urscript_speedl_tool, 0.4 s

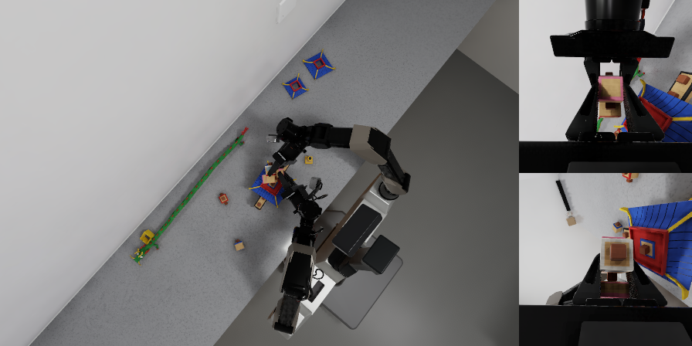R 44 1099 189, -61 47 -63, 46 86 20, 31. L 79 1082 180, -52 9 85, 47 86 19, 31. Camera 1303, 0 99 17, 100 0 0

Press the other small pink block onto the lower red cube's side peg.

speedl(in_tool([0.004, 0.002, -0.004, 0.00, 0.00, 0.00]), a=5) # right
rq_move(255) # right
speedl(in_tool([-0.001, 0.002, -0.022, 0.00, 0.00, 0.00]), a=5) # left
rq_move(255) # left
